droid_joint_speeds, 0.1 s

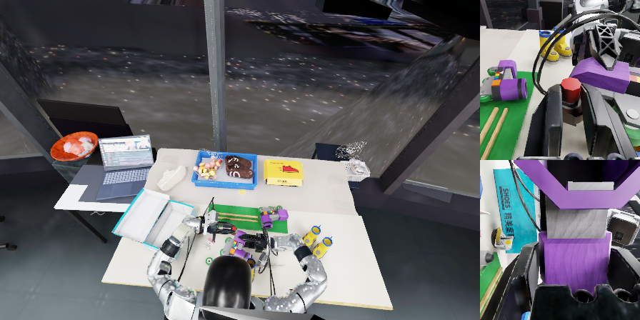R joints -63 -59 63 16 -42 -63 -36, 252 -11 170, -5 100 2, 0 -2 100, 51. L joints -43 52 -18 -6 -53 25 -62, 288 27 190, 7 -99 -15, -100 -8 2, 15. Camera -85 -15 1019, 67 5 -74, 11 -99 3

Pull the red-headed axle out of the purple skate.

[-0.02, 0.01, 0.01, 0.01, -0.03, -0.01, -0.03, 0.87, -0.22, 0.12, 0.14, -0.11, -0.24, 0.36, 0.10, 0.89]
